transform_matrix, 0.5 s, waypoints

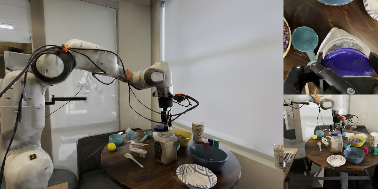R 592 -1 165, 8 -9 -99, -74 -67 0, 83. Camera 154 -576 390, 44 90 -6, 90 -44 0
matrix: 0.666 -0.741 0.081 0.592 -0.736 -0.671 -0.087 -0.001 0.119 -0.001 -0.993 0.165; gripper: 0.083

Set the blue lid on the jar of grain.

matrix: 0.668 -0.743 0.043 0.603 -0.741 -0.669 -0.049 -0.015 0.065 0.001 -0.998 0.153; gripper: 0.043
